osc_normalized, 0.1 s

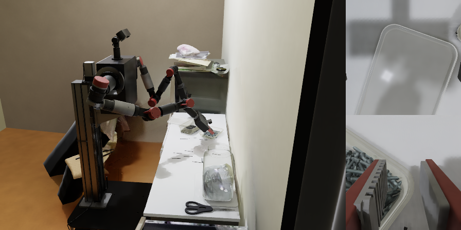R 582 92 68, 65 26 -71, 18 -97 -18, 20. L 401 412 139, 33 1 -94, 2 -100 0, 70. Camera 517 -1775 859, -10 93 -34, 99 10 0

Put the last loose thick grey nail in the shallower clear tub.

[0.016, -0.172, -0.042, 0.065, 0.107, -0.217, 0.44, 0.000, 0.000, 0.000, 0.000, 0.000, 0.000, -1.00]
